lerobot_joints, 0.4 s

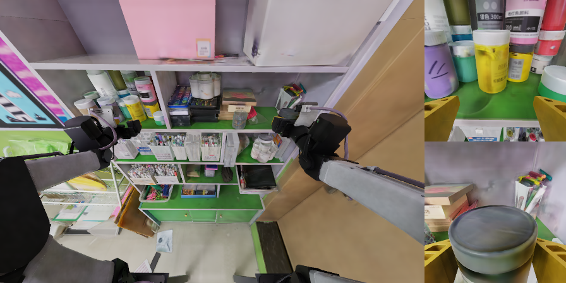R joints -11 84 52 29 -8 -1, 465 -302 353, 100 -4 -3, -4 -100 -1, 72. L joints 24 98 59 36 25 0, 492 386 317, 100 -1 -6, 0 -100 2, 83. Camera 42 7 610, 74 0 -67, 0 -100 1
{"right_j1.pos": -10.6, "right_j2.pos": 83.5, "right_j3.pos": 51.9, "right_j4.pos": 29.4, "right_j5.pos": -8.1, "right_j6.pos": -0.5, "right_grip.pos": 76, "left_j1.pos": 24.1, "left_j2.pos": 97.7, "left_j3.pos": 58.7, "left_j4.pos": 35.5, "left_j5.pos": 24.7, "left_j6.pos": 0.1, "left_grip.pos": 88}

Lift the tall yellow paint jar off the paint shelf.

{"right_j1.pos": -10.6, "right_j2.pos": 83.5, "right_j3.pos": 51.9, "right_j4.pos": 29.4, "right_j5.pos": -8.1, "right_j6.pos": -0.5, "right_grip.pos": 62, "left_j1.pos": 23.9, "left_j2.pos": 99.0, "left_j3.pos": 59.7, "left_j4.pos": 35.7, "left_j5.pos": 23.2, "left_j6.pos": -0.1, "left_grip.pos": 85}
